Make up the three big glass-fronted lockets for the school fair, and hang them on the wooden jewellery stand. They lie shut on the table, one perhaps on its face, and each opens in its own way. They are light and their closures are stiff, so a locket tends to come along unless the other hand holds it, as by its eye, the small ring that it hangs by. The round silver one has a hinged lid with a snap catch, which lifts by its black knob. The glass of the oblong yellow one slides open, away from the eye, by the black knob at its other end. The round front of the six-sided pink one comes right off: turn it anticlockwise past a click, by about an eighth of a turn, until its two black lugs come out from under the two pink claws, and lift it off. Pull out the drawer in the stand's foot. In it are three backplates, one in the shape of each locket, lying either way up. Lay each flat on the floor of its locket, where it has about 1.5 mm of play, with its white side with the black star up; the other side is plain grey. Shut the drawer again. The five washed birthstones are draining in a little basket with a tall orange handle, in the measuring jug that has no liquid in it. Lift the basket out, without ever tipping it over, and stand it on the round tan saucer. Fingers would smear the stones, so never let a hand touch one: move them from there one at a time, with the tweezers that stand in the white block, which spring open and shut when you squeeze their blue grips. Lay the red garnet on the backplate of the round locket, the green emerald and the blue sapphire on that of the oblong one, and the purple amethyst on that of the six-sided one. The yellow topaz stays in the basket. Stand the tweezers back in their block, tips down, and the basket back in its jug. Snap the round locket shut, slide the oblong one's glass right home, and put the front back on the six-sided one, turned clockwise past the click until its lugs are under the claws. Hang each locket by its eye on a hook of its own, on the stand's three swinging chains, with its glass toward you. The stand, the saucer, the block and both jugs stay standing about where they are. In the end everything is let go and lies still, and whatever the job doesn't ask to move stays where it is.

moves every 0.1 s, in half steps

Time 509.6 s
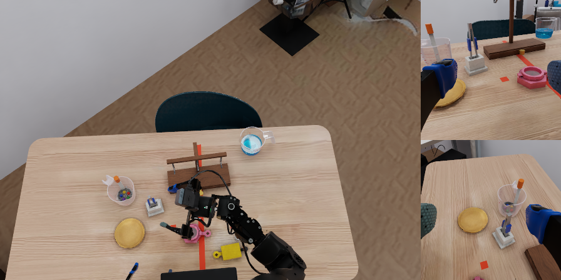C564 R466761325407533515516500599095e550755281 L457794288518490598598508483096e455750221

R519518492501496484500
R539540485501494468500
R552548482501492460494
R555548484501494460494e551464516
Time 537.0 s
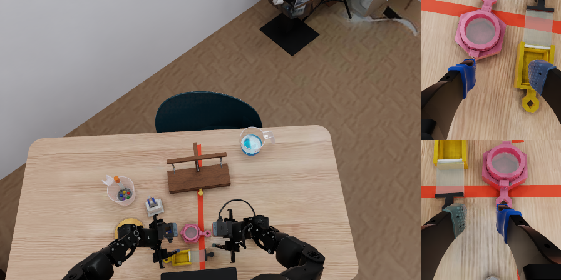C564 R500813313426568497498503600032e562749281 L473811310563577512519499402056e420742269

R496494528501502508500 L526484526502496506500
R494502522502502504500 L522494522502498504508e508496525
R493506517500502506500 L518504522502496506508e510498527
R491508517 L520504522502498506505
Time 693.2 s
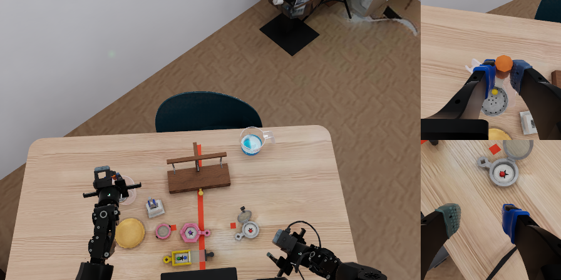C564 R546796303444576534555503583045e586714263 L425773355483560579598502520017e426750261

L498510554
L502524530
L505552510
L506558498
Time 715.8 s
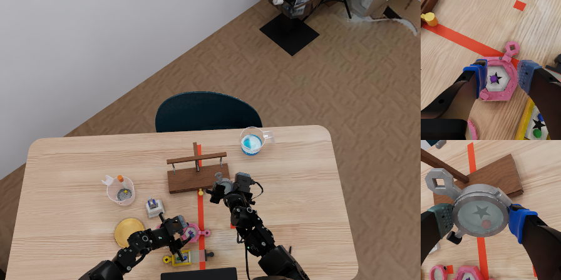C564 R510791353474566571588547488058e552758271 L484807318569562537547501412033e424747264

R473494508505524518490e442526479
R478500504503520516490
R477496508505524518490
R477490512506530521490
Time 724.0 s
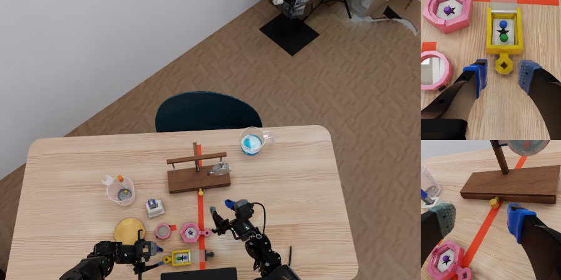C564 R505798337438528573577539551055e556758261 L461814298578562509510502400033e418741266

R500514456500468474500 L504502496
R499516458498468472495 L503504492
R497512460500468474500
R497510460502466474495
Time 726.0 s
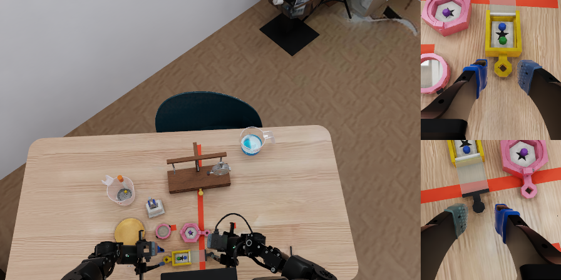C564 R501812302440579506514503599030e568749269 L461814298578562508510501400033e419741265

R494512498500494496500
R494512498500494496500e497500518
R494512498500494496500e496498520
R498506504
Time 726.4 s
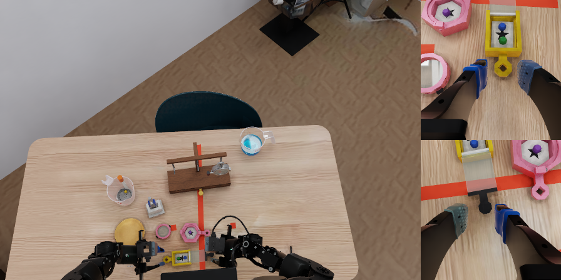C564 R500814300442581503510504599030e567749271 L461814298578562508510501400033e419741265

R497500508
R498500506
R498500504
R498500504
R498498504
R500498504
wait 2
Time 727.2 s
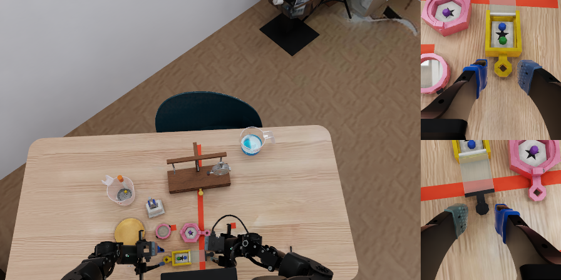C564 R500814301442581503510503599030e566749272 L461814298578562508510501400033e419742265

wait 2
R496518502 L506518497
R490534501502500498500 L513536491
R488540499 L519538494
R484532499 L520532496
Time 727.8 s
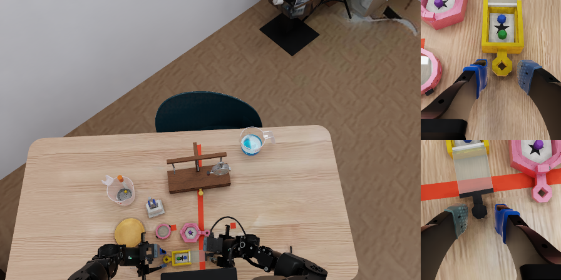C564 R499820302443582504510501600030e564751272 L463820297578562508510501401033e422745266

R490518499500500500471 L514518501500502500467
R494506500500500500471 L508506503502502500467
R498500500500500502484 L502498504502500500478
R498500498500500502484 L502498504502500500478
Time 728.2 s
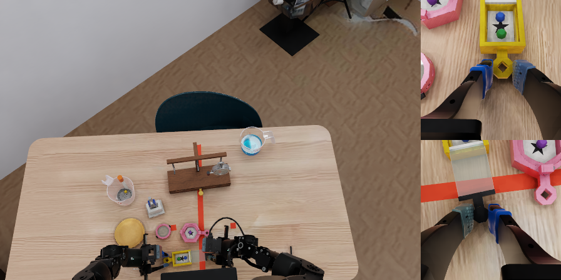C564 R498821302443582505510501599017e562752272 L464822296578562508510500400022e424747267

R498500498500500500484 L502498504502500500478
R474500496 L500498504
R456502494
R458500497
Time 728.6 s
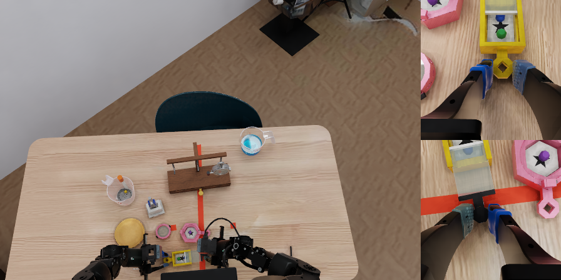C564 R494821301443582505510501600017e560753273 L464822296578562508510500400022e424747267

R464500497
R468500497
R468500495
R474500496
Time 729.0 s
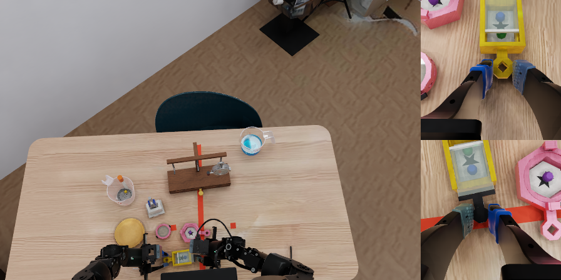C564 R488821301442582505510501599017e556756273 L464822297578562508510501400022e424746267

R478500496
R484500499
R486500499
R484500499
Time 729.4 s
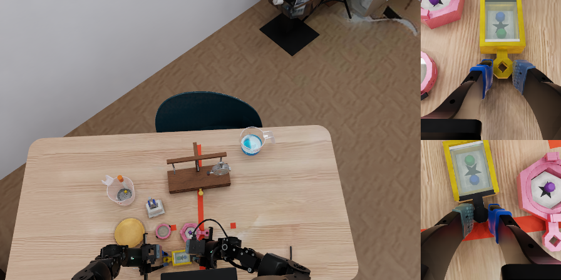C564 R485821301442582505510501600017e554756273 L463822297578563508510501401022e424746267

R482500499
R484500497
R488500495 L506500498
R490500495 L506500497
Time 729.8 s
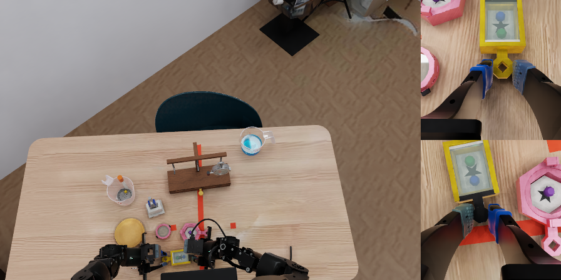C564 R484821301443582505510501600017e553757274 L463822297577563509510501401022e424746267

R490500495 L508500499
R490500495 L508500499
R490500495 L506500498
R490500495 L506500498
R490500495 L506500498
R490500495 L506500500
R490500495 L506500500
R490500495 L506500500
R490500495 L506500498
R492500495 L506500498
R490500495 L506500500
R492500495498500502514 L506500500500502498514
R490500495498500502511 L506500498500502498512
R492500495500500502509 L506500498500500498510
L488502501
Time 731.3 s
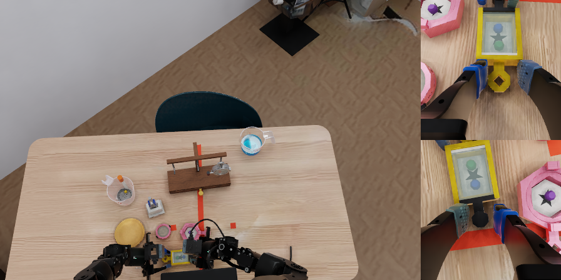C564 R483821301443582505510501599027e553757274 L466822297579561508509501400033e425747267

L484502501
L486502499
L490502501
L496500500
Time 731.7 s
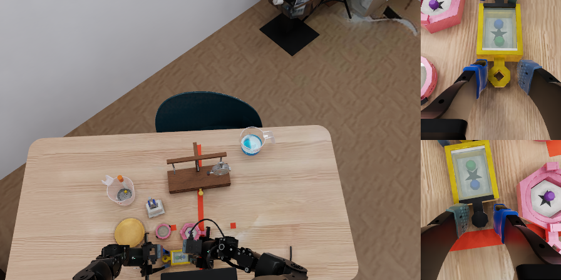C564 R483821301442581505510501599027e553757274 L465822297578562508509501400033e424747267

hold
hold
hold
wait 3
R508476499 L490476499
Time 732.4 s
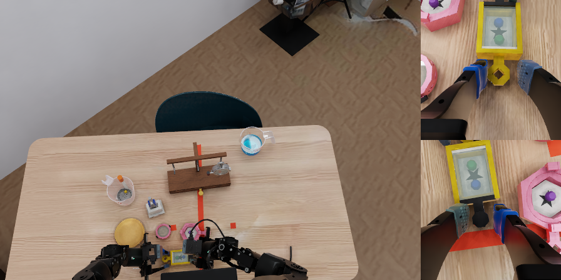C564 R483821300442582505510501599027e553757274 L464821297578562508509501400033e423746267

R514450497 L480452498
R498454498499496492512 L450452496
R480476500500490480512 L431464490
R458482503502486480508 L421474489
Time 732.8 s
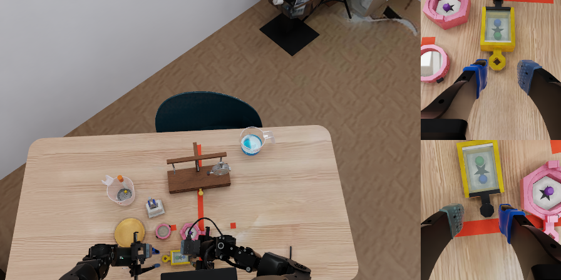C564 R484816299452588502507502600038e554756274 L456813296579561509510502401033e417740264

R457478507503490492500 L446484494
R461482507503490492513 L448486496
R470488504501490486512 L448482496
R466486503501490486507 L442484495
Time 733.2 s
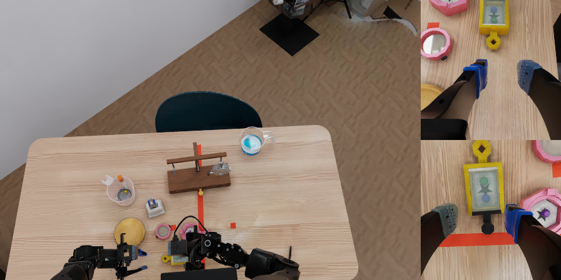C564 R478814298460592499500501600051e547758278 L447809294579561508510501400033e414736263

R469486506501492490500 L450488498
R475490506501494492500 L462488499
R485492507 L476494500
R484500505500496494510 L488498501
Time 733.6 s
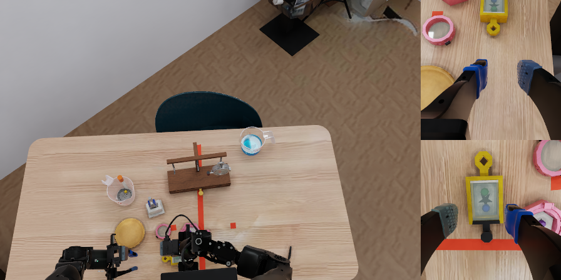C564 R474813299465594498497501600053e542758280 L441807294579561509510501401033e413734263

R486506505501496492509 L496500502
R482506505500494494505
R482504505502494494500
R483506507503496492500
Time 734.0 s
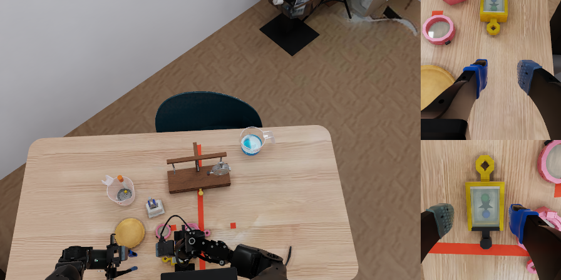C564 R472815298470595496494502600059e538759281 L441807294578561509510501401033e413734263

R484506505503496492500
R485504507502496494500
R490500505
R495498508
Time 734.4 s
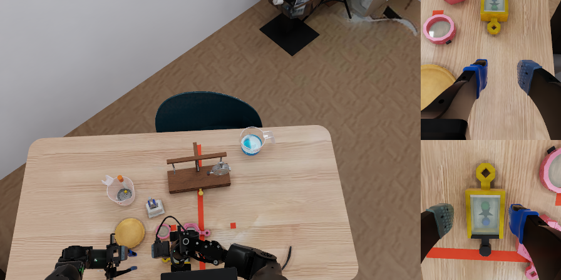C564 R470816298473596496492502600059e534759282 L441807294578562509510501400033e413734263

R499498508
R499498508
R500496506
R500496506
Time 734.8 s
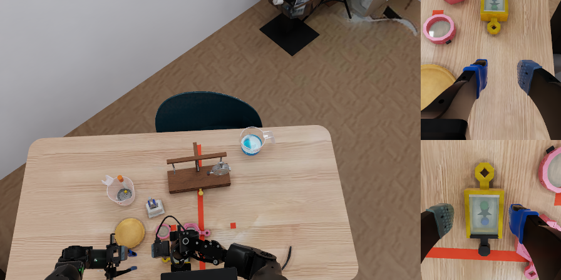C564 R470816298474596496492502600059e534759282 L441807294578562509510501400033e413734263

R500498504
hold
hold
hold
R496518500
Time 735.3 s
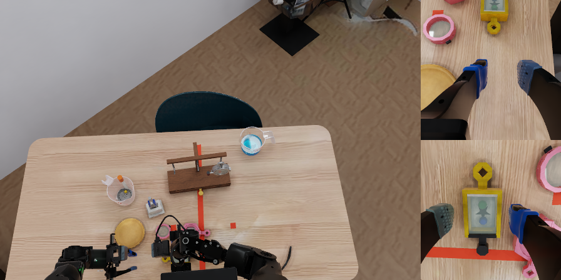C564 R470816299474596497492501600059e534758282 L441807294578562509510501400033e413734263

R492538499
R494544496
R496538496
R496520496498502500460
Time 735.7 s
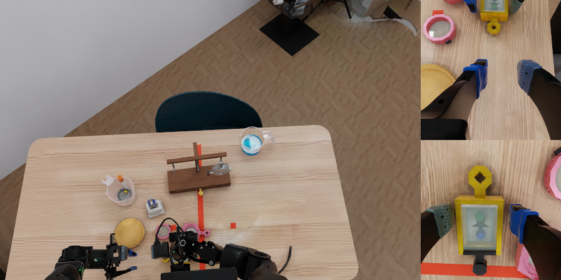C564 R469823299474596497492501600053e531759282 L441807294578562509510501400033e413734263

R498508496498502500460
R498502498498502500460
R498502498498502500460
R500502498498502500460
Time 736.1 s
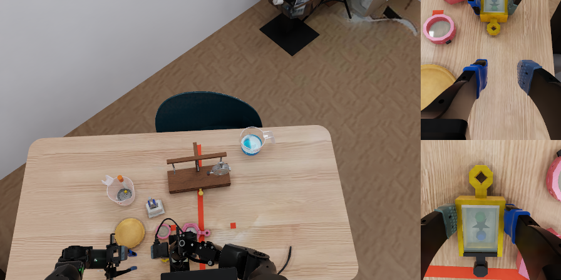C564 R469824299474596497492501600046e530759282 L441807294578562509510501400033e413734263

R502502498500502500460
R502470498
R504440500
R498450502
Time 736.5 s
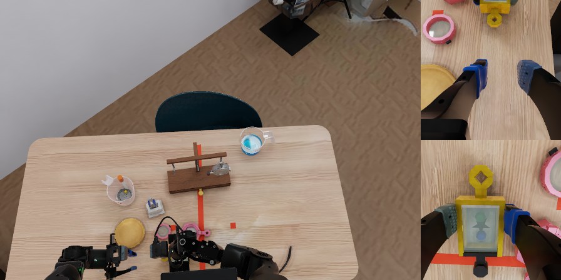C564 R469817299474597497492501600046e532759282 L441807294578562509510501400033e413734263

R498480504
hold
hold
hold
R512490521507512509490
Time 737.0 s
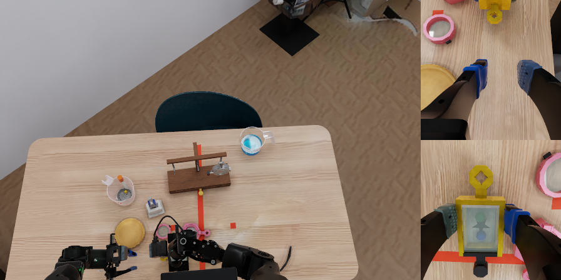C564 R469816299473596498494500600046e534758282 L441807294578562509510501400033e413734263

R521480540515524515490
R532474553519530518490
R534476549519528518490
R534476551521528518490
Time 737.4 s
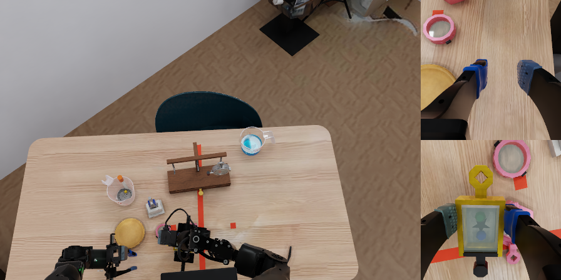C564 R472811308463592513511490599046e541758280 L441807294578562509510501400033e413734263

R534476549519530518490
R532474549519530518490
R532474549519530518490
R532474549521528518490
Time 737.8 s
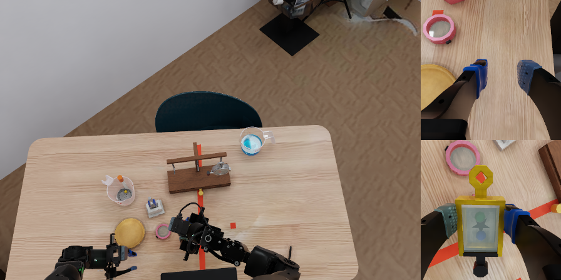C564 R478805321456582536536479591046e548758277 L441807294578562509510501400033e413734263

R532474549521528518490
R530474549519528518490
R530474549519530518490
R530472551521530518490
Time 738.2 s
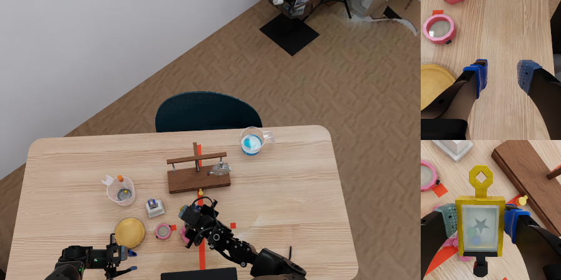C564 R483800330456572554554474580046e551758274 L441807294578562509510501400033e413734263

R530474549519528518490
R528474548519528518490
R528474550518530520490
R528476548518530520490
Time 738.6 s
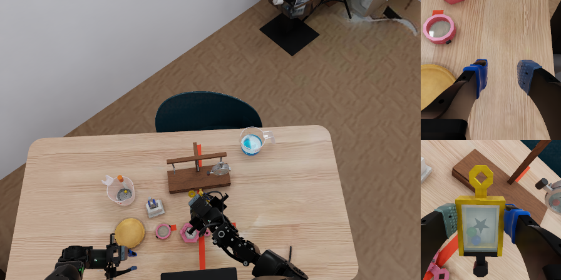C564 R489794341460558571572472563046e552758272 L441807294578562509510501400033e413734263

R524474548518530520490
R520476544518526520490
R517478540515522517490
R515484531511520513490
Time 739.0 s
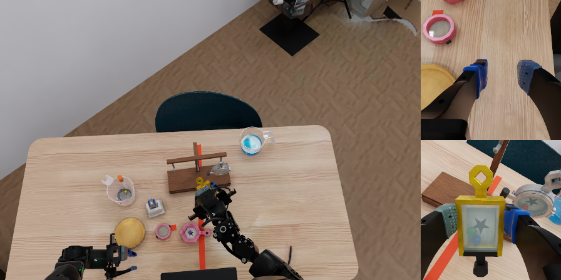C564 R494789350468544584585475546046e549759271 L441807294578562509510501400033e413734263

R510484525511516511490
R506484521509512509490
R505488516507508507490
R503488514505508506490
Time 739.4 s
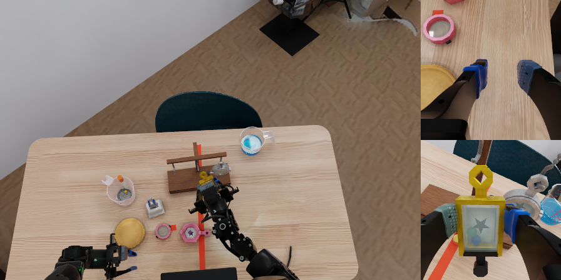C564 R497787354474537589591478536046e547760272 L441807294578562509510501400033e413734263

R503488514505508506490
R503486516507506507490
R505484516508506505490
R505486514506506504490e482506497
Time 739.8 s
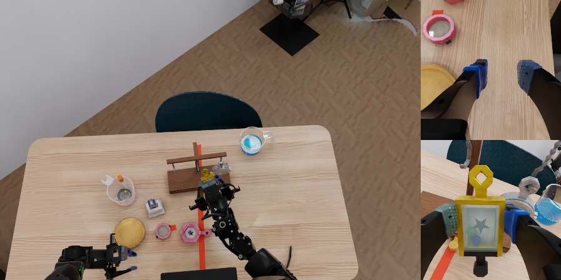C564 R499786357477534591593479531046e545760272 L441807294578562509510501400033e413734263

R499488510504504502490e484504495
R496494504
R494500498
R494500498
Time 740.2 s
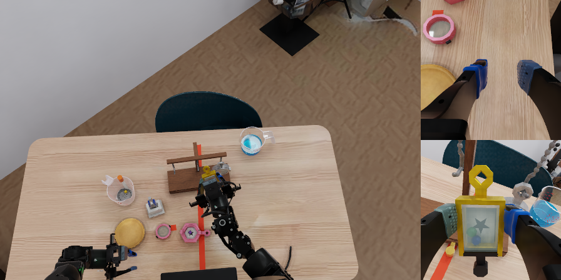C564 R499785358478533592593480529046e543761271 L441807294578562509510501400033e413734263

R496500498
R496500498
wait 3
R488500497
R480502496
R476504496
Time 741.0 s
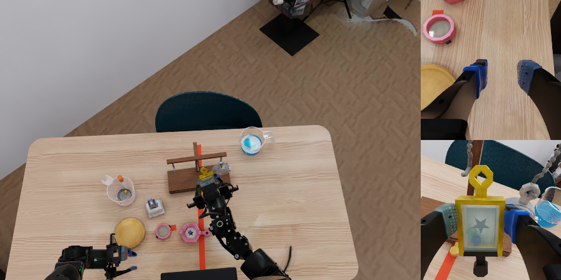C564 R496785357478533592593480530046e542761271 L441807294578562509510501400033e413734263

R484502497
R488500499
R488500499
R484500499
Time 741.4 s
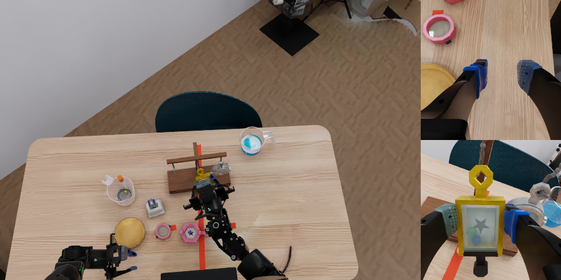C564 R494786356478533592593480530046e540761271 L441807294578562509510501400033e413734263

R484500501
R488498501
R494494503
R498494504e492502495
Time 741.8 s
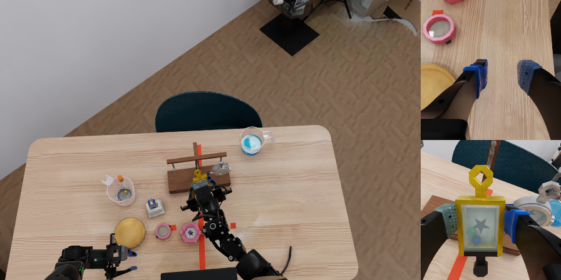C564 R492786356478533592593479530046e539762271 L441807294578562509510501400033e413734263

R500494504e492502495
R500496502
R500502500
hold
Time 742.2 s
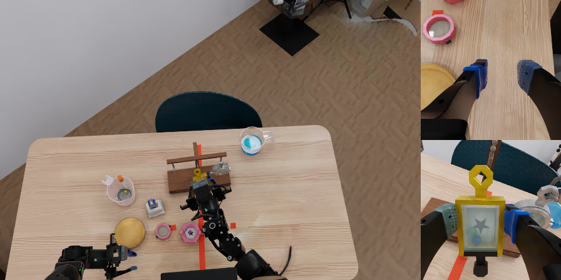C564 R492786356478533592593479530046e538762271 L441807294578562509510501400033e413734263

hold
R503502508502500500490
R505504514504500500490
R505510518506502500490
R502508522510502501490
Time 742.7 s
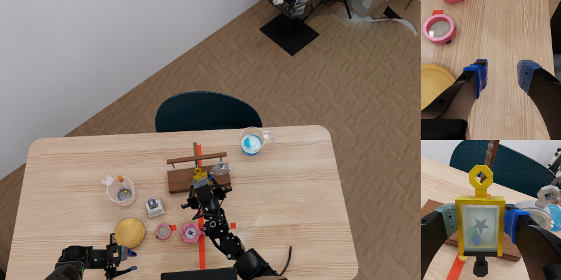C564 R492787358478529593593479529046e537762272 L441807294578562509510501400033e413734263

R501504516506502500490
R499502516514502501490
R499504516522502504490
R499508514518502503490
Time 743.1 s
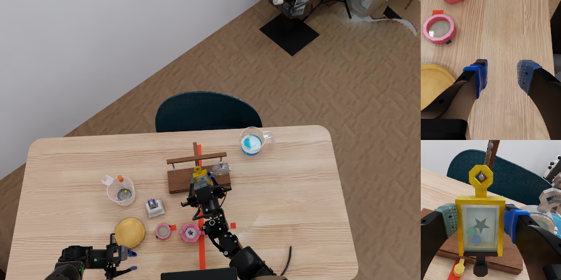C564 R492788360477518596594477526046e533761274 L441807294578562509510501400033e413734263

R499504516518502503490
R499504518520502504490
R499504518520502502490
R499500514512502501490
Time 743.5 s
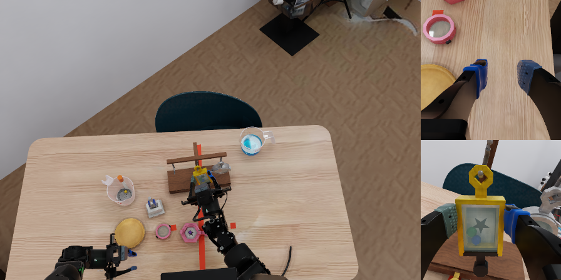C564 R491789363477505597594475523046e529761277 L441807294578562509510501400033e413734263

R499498510
R502498506
R502498504
R502498504
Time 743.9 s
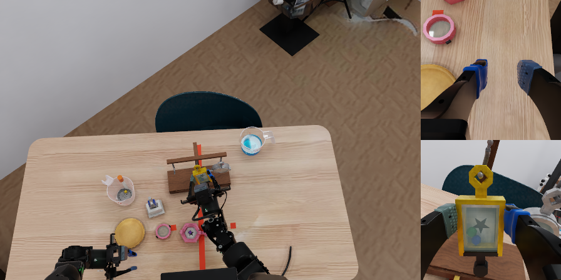C564 R491789363478504597594475523046e528760278 L441807294578562509510501400033e413734263

R502498504
hold
hold
hold
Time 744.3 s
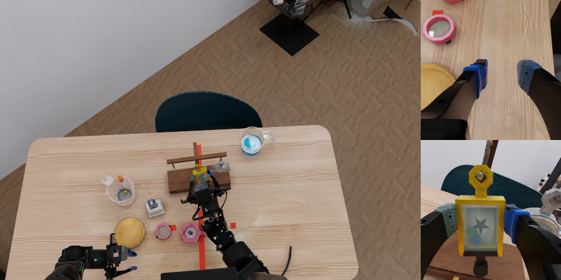C564 R491789363478504597594475522046e527760278 L441807294578562509510501400033e413734263

hold
hold
R500500500500500500514
R500500500500500500513
R500500500500500500512
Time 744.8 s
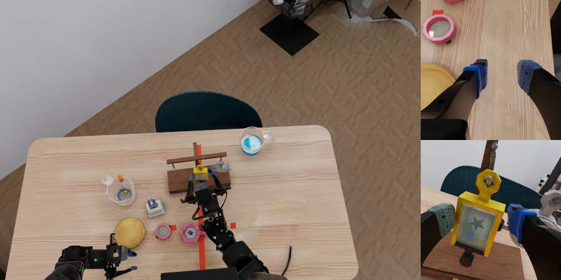C564 R491788364478504598594475522057e527760278 L441807294578562509510501400033e413734263

hold
hold
hold
hold
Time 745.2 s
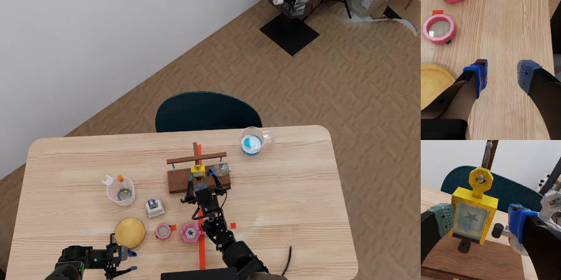C564 R491788364478504598594475522058e527760278 L441807294578562509510501400033e413734263

hold
hold
hold
hold
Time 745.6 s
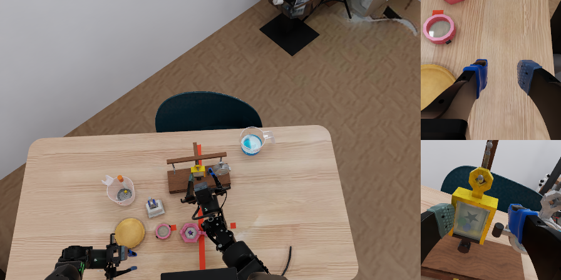C564 R491788364478504598594475522058e527760278 L441807294578562509510501400033e413734263

hold
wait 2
R506500470 L507502511498490504505
R511500441 L514502519496482506505
R515508417 L522500522496478504500
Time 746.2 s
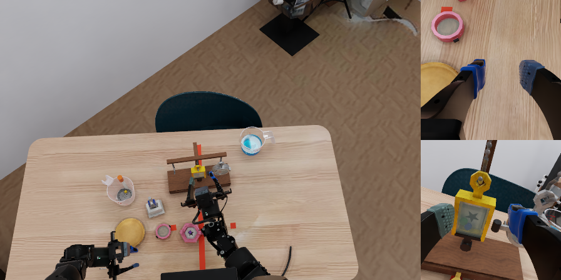C564 R492787358479502598595476521058e530762273 L442808297575564514518501402037e413734262

R513516439 L513502509498486504500
R507498468 L517502513496480506505
R503474492 L522504524493470509505
R498474498 L532500531493466507508
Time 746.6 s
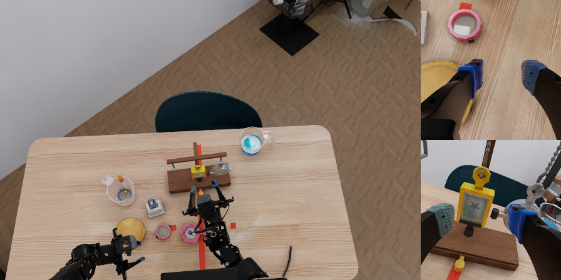C564 R493786353479504598595476521058e535763267 L445808302569568523532500405041e412733260

R500494496 L530504527493466507506
R500504496 L530504529493464507508
R500504496 L534504527491466507505
R500504496 L536502527491466507508e504506502
